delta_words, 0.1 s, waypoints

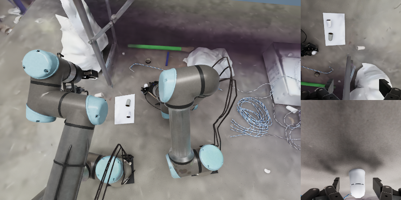R -54 981 639, -46 65 61, -80 0 -60, 66. L -312 579 429, -6 87 50, -100 -1 -10, 88. Camera 1007, -2 88 47, 100 2 0

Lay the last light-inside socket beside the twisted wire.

R left 1 tipaway 0 close 5
